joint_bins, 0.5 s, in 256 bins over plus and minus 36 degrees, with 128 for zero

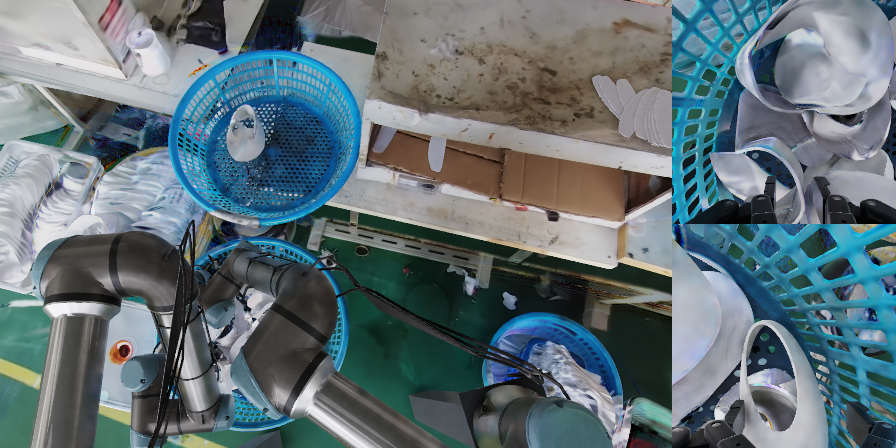R joints 134 5 45 -133 -113 143, 518 234 -531, 19 -35 -92, 97 -10 24, 83. L joints 81 2 130 -228 -108 131, 284 313 -491, 4 -33 -95, 63 -72 27, 34. Camera 146 -13 779, 34 -7 -94, -23 -97 -1

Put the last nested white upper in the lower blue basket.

128 127 130 128 128 128 244 128 128 128 128 128 128 100
